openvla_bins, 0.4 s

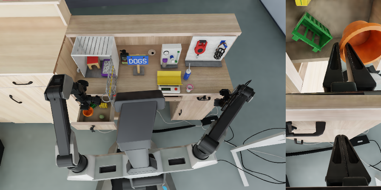R 539 31 1144, 1 -31 95, 100 -1 -1, 0. L -366 82 1073, 3 47 88, -5 88 -47, 7. Camera 997, -2 -46 -89

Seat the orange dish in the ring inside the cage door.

128 128 128 128 128 128 0 140 107 98 126 104 76 0
